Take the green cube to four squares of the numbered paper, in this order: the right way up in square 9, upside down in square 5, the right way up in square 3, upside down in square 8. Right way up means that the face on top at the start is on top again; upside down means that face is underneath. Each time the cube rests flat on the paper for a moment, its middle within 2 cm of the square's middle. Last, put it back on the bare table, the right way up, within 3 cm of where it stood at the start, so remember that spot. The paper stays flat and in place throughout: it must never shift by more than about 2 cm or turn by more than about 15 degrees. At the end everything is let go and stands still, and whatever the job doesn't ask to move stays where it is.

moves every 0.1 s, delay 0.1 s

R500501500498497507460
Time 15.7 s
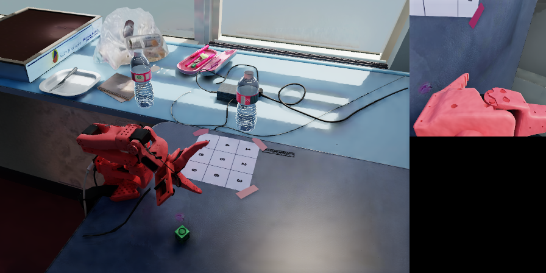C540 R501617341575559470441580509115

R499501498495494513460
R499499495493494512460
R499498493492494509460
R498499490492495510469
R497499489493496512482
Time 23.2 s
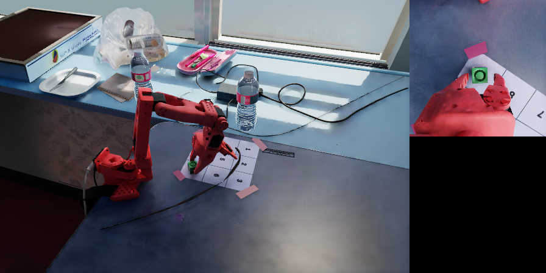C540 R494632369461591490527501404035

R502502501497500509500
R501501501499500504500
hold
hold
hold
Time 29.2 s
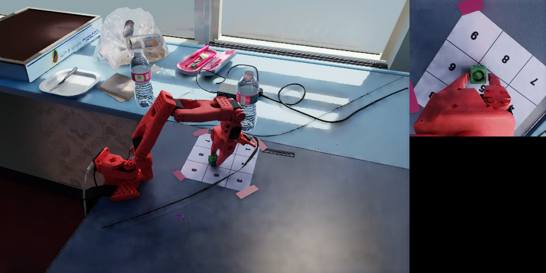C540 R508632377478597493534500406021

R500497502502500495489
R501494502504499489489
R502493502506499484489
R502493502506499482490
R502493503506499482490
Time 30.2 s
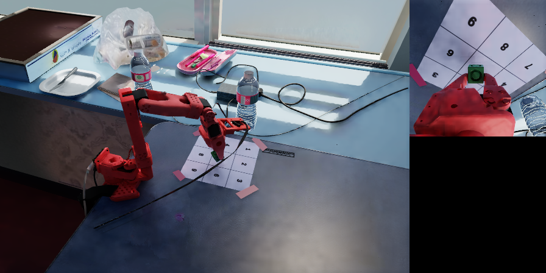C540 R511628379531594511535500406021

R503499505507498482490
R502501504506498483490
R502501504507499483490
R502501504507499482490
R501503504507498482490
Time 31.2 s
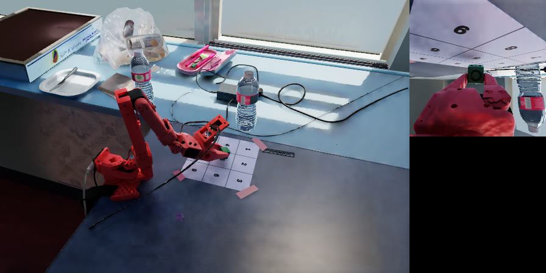C540 R515628382582547533537499407021

R498506501505499488490
R498505501503499492490
R499503501502499496516
R499503502501499499516
R501501497497501507513
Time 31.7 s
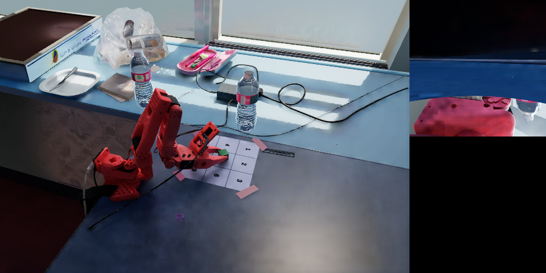C540 R514631382587535535537499407032

R504498494496503512500
R504496494497503509500
R501499495495502512500
R500499498494501517500
R501496500495501517500
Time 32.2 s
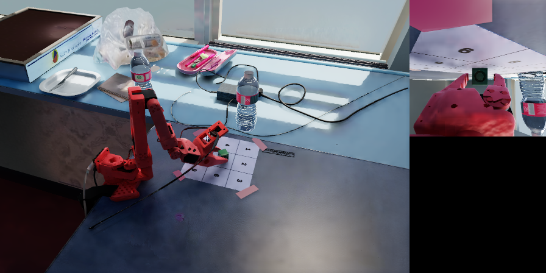C540 R514632380575560528535499406035

R503495500495501516500
R503496500494500516500
R503497500494500516500
R502497501494500516500
R502498501494501517500
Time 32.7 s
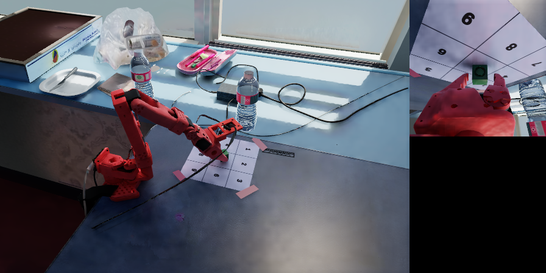C540 R514631380552583519536499407035

R501500500494501518500
R501500501494500517500
R501501501494500517500
R501502501494500518500
R501502500494500518500
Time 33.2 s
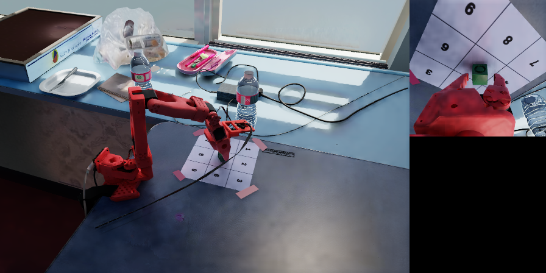C540 R514631380521597508536500407035

R501501500494500518500
R501501501494500517500
R501502501494500517500
R501502500495500513500
R502501501497500509500
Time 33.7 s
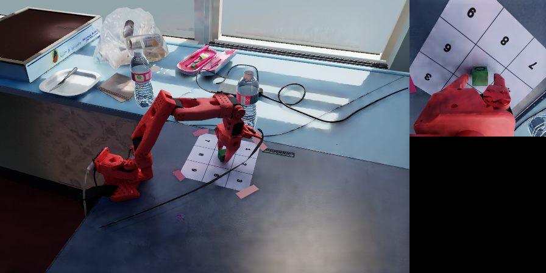C540 R514632380491600497536500407035

R501500501498500505500
hold
hold
hold
hold
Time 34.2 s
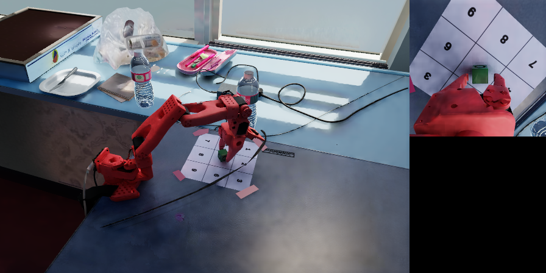C540 R514632380485599495536500407035

R499500502500499500490
R498500506500497500490
R498501505500498500476
R499501503500499500481
R500497500502500495488
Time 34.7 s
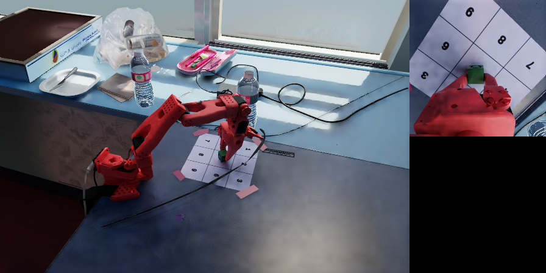C540 R514632381486599494537500407021

R500493500504500489489
R501492499506501485489
R501492497507502483490
R501493496507502482490
R501494495506503482490
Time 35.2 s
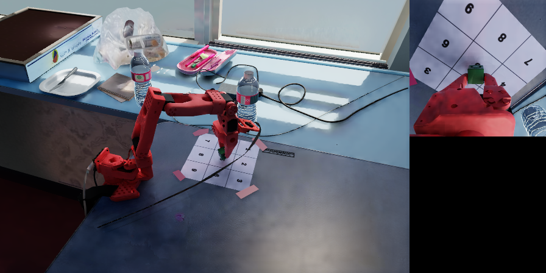C540 R514629381512599505537500407021

R501496493506503483490
R501496492506503482490
R501497492506504482490
R501498492506504482490
R501500491506504482490
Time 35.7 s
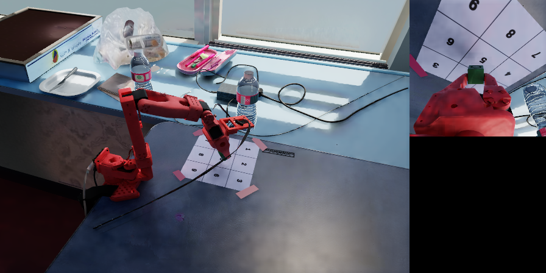C540 R515627378543589514532500405021

R500500491505504482490
R500501492505504482490
R500502492505504482490
R500503492505504481490
R500503492504503481490
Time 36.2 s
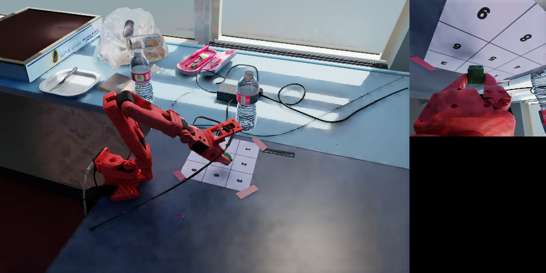C540 R516627375572567519526499403021

R498505493504503483490
R497507493504503484490
R498507494504503484490
R498507494503502483490
R497506496502501487490
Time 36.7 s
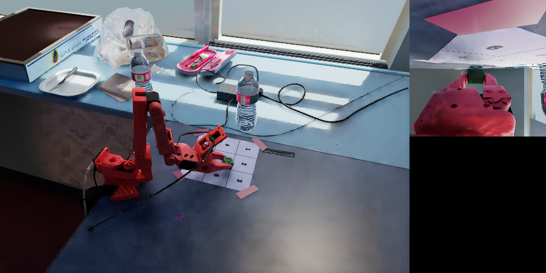C540 R516630372590538520522499402021

R498504497502501491490
R500502498501501496516
R500502498500501499516
R501500496498502508513
R502498493497503515500
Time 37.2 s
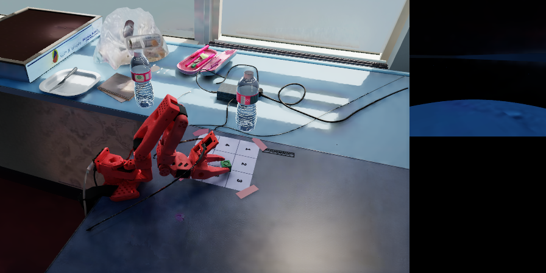C540 R516632372591536519521499402035

R501495495497503517500
R500498498497501518500
R500497499497501517500
R502495499497501517500
R503495500497500516500
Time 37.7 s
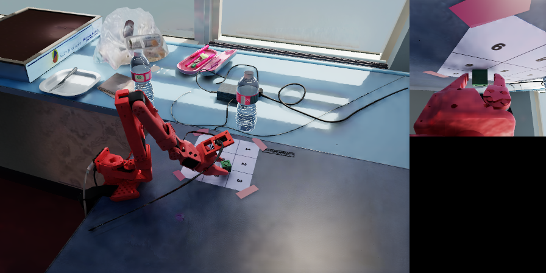C540 R515632370571569514519499402035

R503495500497500516500
R503496500497500517500
R503497500497500517500
R502500500497500518500
R501500500497500518500
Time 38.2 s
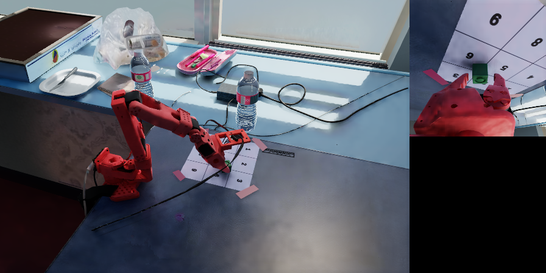C540 R515631370544589508520500402035

R501500501497500518500
R501501501497500518500
R501501500497500518500
R501501500497500518500
R501501500497500518500
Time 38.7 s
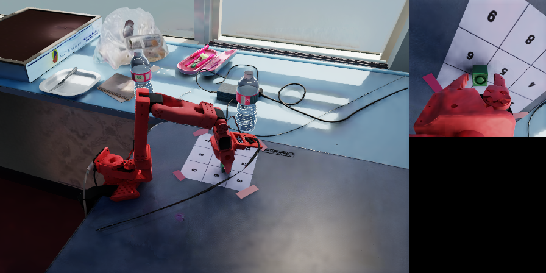C540 R515632370510600502520500402035

R501502501497500518500
R502502501497500514500
R502501500498500510500
R501500500499500505500
hold
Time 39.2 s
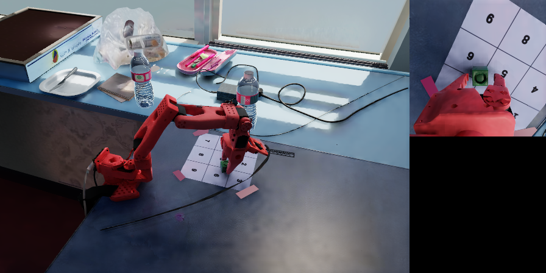C540 R515633370486599497520500402035

hold
hold
R501499503500499502490
R501499507499497505490
R501500505499497503476
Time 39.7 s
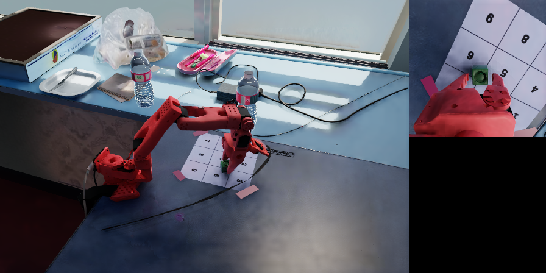C540 R515632371482598496521500402028

R501501503500499500481
R501497501501500494488
R502493500503500488489
R503491499503501483489
R503492497504502481490
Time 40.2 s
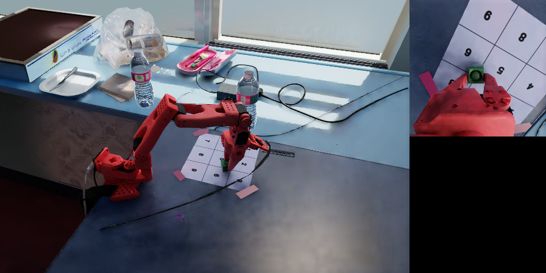C540 R516630372496600499522500402021

R503494496504502481490
R504494495503502481490
R505495494503503481490
R505496493503504481490
R505497493503504481490
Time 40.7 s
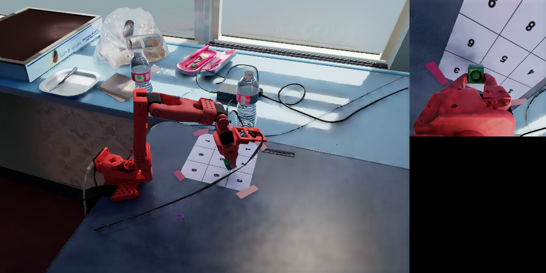C540 R518628370530595505518500402021

R505498493503504481490
R505499492502504481490
R504500491502504481490
R504501491502504481490
R504502492502504481490
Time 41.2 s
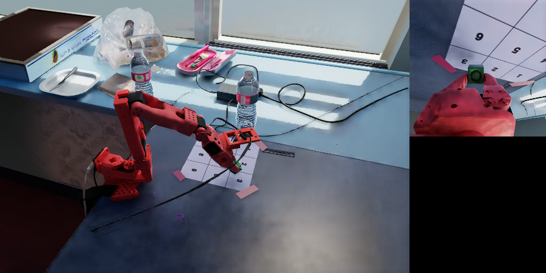C540 R521627367561579507512499401021

R504502493502503480490
R503503492501503481490
R502505493501503482490
R500507494501503483490
R500507495501502483490
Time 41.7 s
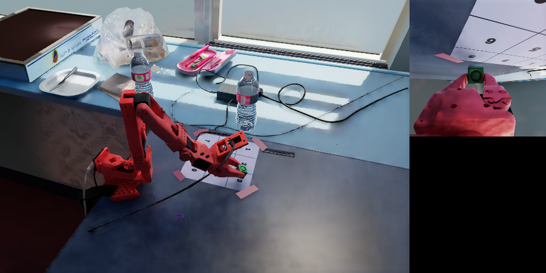C540 R525628364587550506507499400021

R500506494501502482490
R499505496501502486490
R499505497500501490490
R500502498500501495516
R499502498500501500516
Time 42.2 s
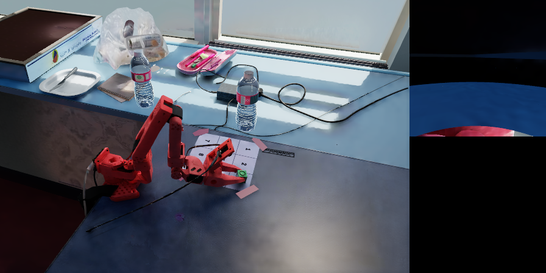C540 R525630363596529505505499400023

R498502495500502501513
R497503492500503502500
R498502494500503502500
R499501497
hold
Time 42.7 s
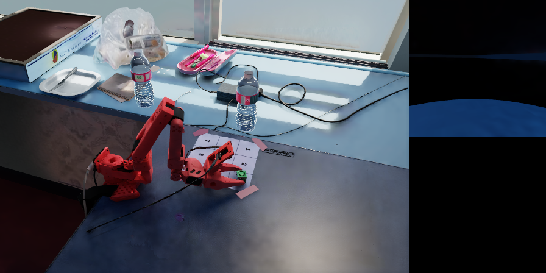C540 R524631361595531503503499400035

R499500500
R499500501500500500500
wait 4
R498499503500498500490
R498499508500497500490
R498500506500497500476
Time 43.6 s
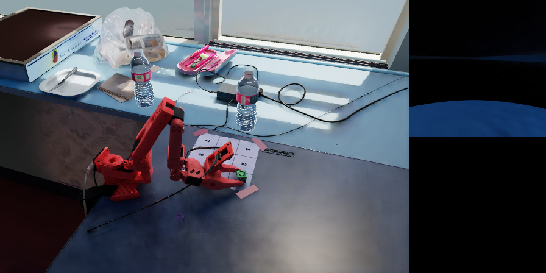C540 R524631362595532504504499400028

R499499503500499500481
R499496502499499506488
R499492503499499512489
R498491505499498515489
R496492506499497517490
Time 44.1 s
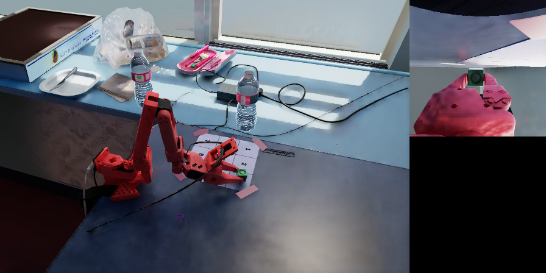C540 R523629363588547505506499400020

R495492508499496518490
R496491509498496517490
R498491510498495515490
R497493510498495516490
R496495511498495517490
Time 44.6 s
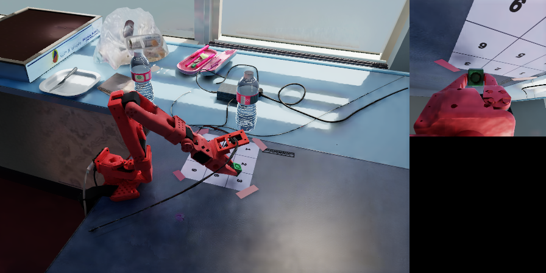C540 R519628367564576508513499401020

R495495511498495516490
R494497511497494517490
R493500510497494518490
R494501510496495517490
R494502510496495518490
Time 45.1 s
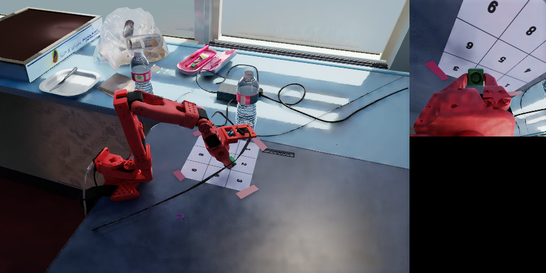C540 R515627372536593508522500402020

R494504509496495518490
R494504509496495517490
R493504508495495518490
R494504507495496518490
R496505505495497517490
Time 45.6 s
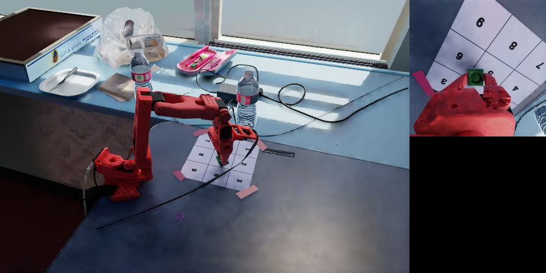C540 R511630375501600500529500404020

R497506505495497517490
R498505504496498513490
R499503503497498509490
R499502502498499505516
R499502501499499502516
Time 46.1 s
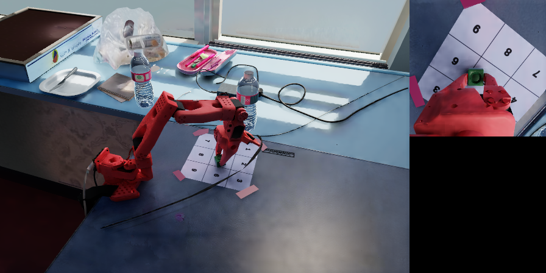C540 R510631376480598494532500405023

R501501496502502494512
R503499493504504488500
R502498493503504489500
R501498495504502487500
R501498498505501482500
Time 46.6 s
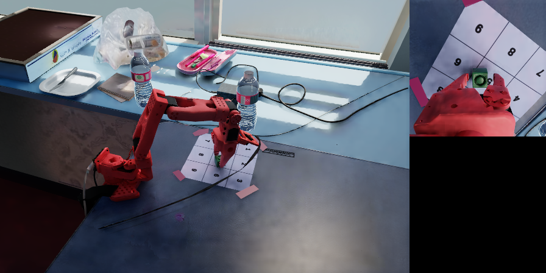C540 R511631375497600499529500404035

R500498499505500481500
R500499499505500482500
R500499500505500481500
R500500499505500481500
R500500499505500482500
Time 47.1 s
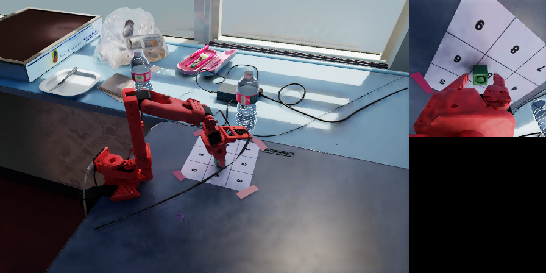C540 R511631375531595509529500404035

R499499500505500481500
R500499500505500481500
R499500500505500482500
R499501500505500481500
R499501500505500481500
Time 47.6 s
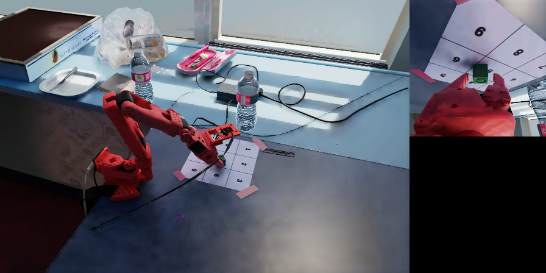C540 R512631375562576518529499404035

R499501500505500482500
R499502500505500482500
R497504499504500483500
R497504499504500484500
R497504499503500488500
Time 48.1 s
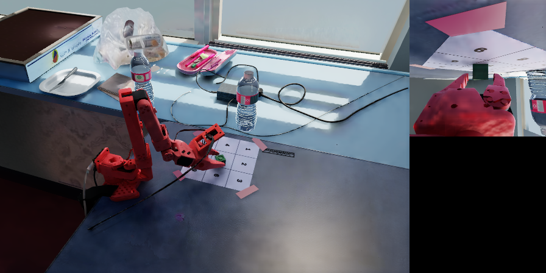C540 R512630375585546525528499404035

R497504499502500492500
R499501499502500495500
hold
R502498501
R502499501
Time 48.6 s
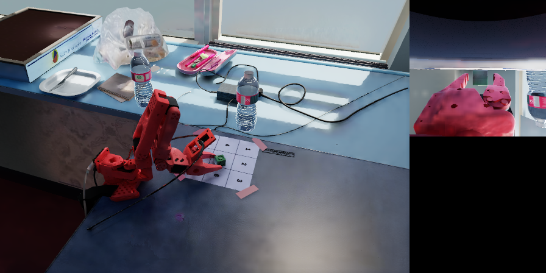C540 R511632375587542525528499404035

hold
R501499500
R501498500
R502498500
R501499501
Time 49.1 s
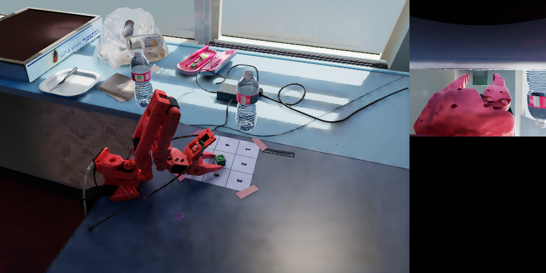C540 R511632375587541525528499404035

R502498505500498498491
R502498508500496498491
R502498507500497498477
R501499503500499499481
R500497502498499505488
R499493503496498511489
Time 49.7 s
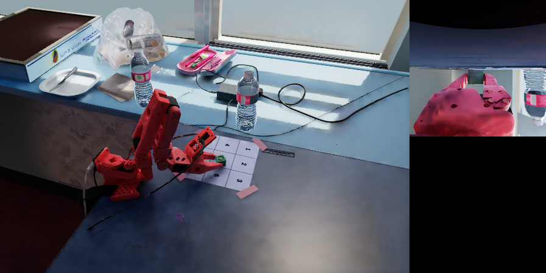C540 R512631376586543527531499405021

R497490504495498515489
R496490505495497516490
R496491506495496515490
R497490507495496515490
R496492508494495515490
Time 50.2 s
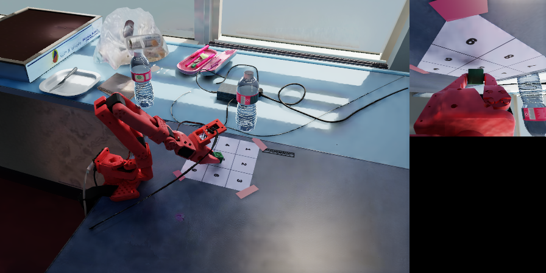C540 R508629378565572524535499406021

R496493509494495515490
R495495508493495516490
R494497508493495516490
R493499508493494516490
R492500508492494516490
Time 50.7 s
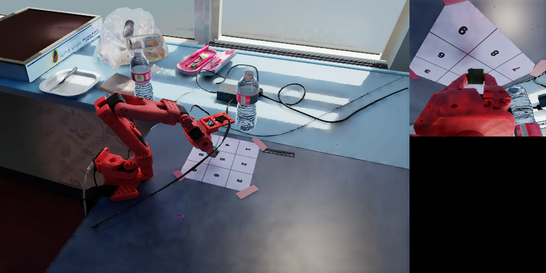C540 R505627381539590518543500410021

R492501508492494516490
R493502507491495517490
R493503506491495517490
R493503506491495515490
R494504505491495516490
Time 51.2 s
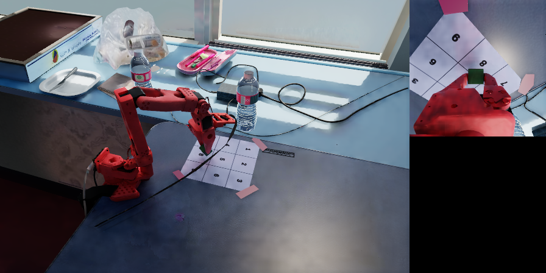C540 R500629384507600504551500414021

R494505505491496516490
R495505504490496516490
R496505503490497516490
R498504503493498511490
R498503502495498509490
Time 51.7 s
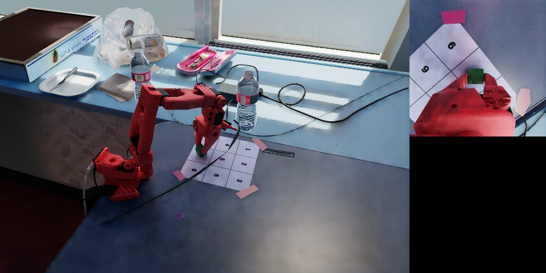C540 R498631385480597487555500416021

R498502501497499505516
R498502501499499502516
R500503499499500502512
R503502497498502503500
R505501495498504504500
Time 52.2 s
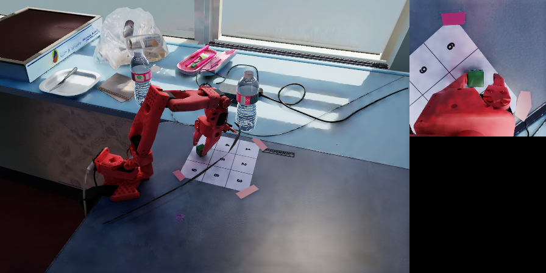C540 R498632385474595483555500417035

R505501495498504503500
R503501497
hold
R500499500
R499499501500499500500
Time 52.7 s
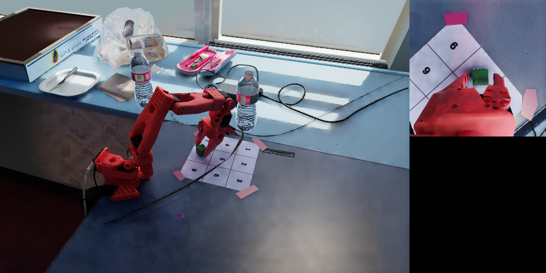C540 R499632384471594483552500415035

hold
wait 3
R500500502500499500491
R499500506500497499491
R499500505500497500477
R499501502500498500481
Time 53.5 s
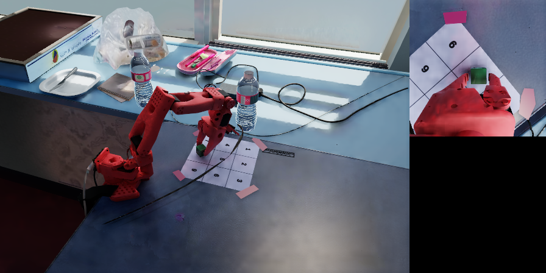C540 R499632385472594482554500416021

R500496499502501497488
R502492498505502492489
R505490495507504488489
R506491492507506487490
R509492487507509486490
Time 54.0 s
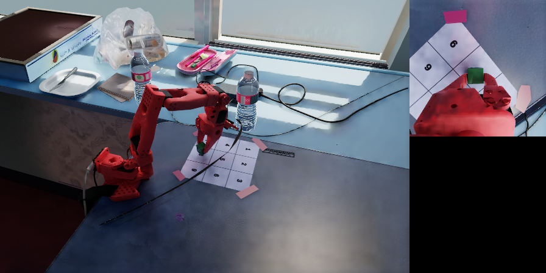C540 R500628384485598491551500414020

R509493485507510486490
R509495484506510486490
R509496483506511486490
R508497480505513486490
R508497479505513486490
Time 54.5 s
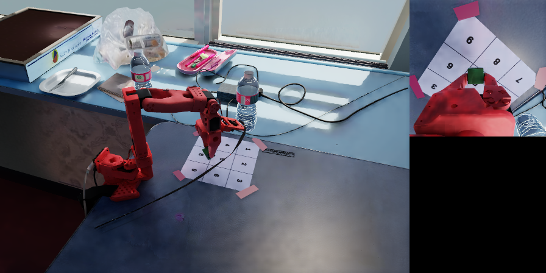C540 R504626376510599503534500406020

R507499478504513485490
R506500477503513485490
R505501476503514485490
R504502477502514484490
R502503477501513485490
